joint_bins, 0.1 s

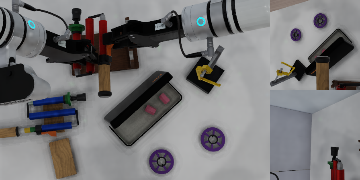R joints 46 97 -100 -56 -77 -67 188, 426 12 228, 14 86 -49, 0 -50 -87, 25. L joints -62 -84 116 56 83 77 -19, 409 63 207, 0 -50 -87, 14 86 -50, 15. Camera 152 22 924, 25 -4 -97, -16 -99 0

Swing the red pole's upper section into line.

129 129 128 129 128 129 128 100 128 128 128 128 128 128 128 0
